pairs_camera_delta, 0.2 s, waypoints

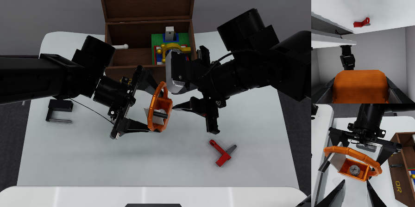R 43 -6 533, -71 29 64, 0 -91 41, 31. L 9 23 579, 89 40 21, 31 -88 36, 72. Camera 691, 0 -43 -90

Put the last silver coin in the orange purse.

R: position x=+4 y=+1 z=-6 rotation rx=-0.2 ry=-0.6 rz=-0.6 grip=+1 | L: position x=+0 y=+0 z=+0 grip=-11
